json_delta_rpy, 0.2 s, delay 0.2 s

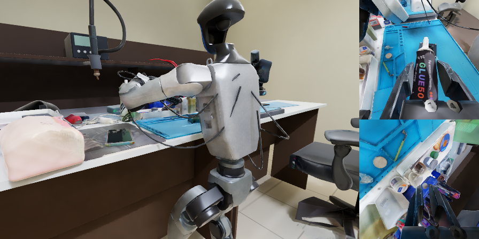R 390 -95 103, 53 48 -70, 32 65 69, 10. L 260 -1 98, -23 -85 -47, -97 25 1, 37. Camera -399 493 191, 77 -60 -21, -61 -79 0

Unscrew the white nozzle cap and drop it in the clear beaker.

{"right": {"position": {"x": 9.0, "y": 2.3, "z": -5.3}, "rotation": {"roll": -2.6, "pitch": 1.1, "yaw": -3.0}, "grip": 0.00}, "left": {"position": {"x": -4.6, "y": -7.4, "z": -6.2}, "rotation": {"roll": -0.1, "pitch": 1.4, "yaw": -0.7}, "grip": 0.36}}
